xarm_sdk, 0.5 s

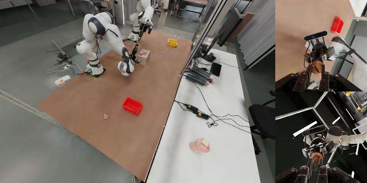R 395 -225 340, -2 77 64, -59 51 -63, 19. L 393 -185 376, 3 -76 -65, 36 -59 72, 25. Camera 853 -1147 882, -23 55 -80, 88 46 6
right.set_servo_cartesian([395.2, -225.3, 340.5, -44.7, 26.1, 25.6])
right.set_gripper_position(185)
left.set_servo_cartesian([393.4, -184.7, 376.4, 131.9, 15.1, 15.2])
left.set_gripper_position(248)

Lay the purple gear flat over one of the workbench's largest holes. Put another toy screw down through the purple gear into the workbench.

right.set_servo_cartesian([397.4, -262.7, 316.8, -46.9, 27.1, 24.3])
right.set_gripper_position(339)
left.set_servo_cartesian([390.3, -152.0, 369.8, 138.1, 13.5, 16.7])
left.set_gripper_position(3)
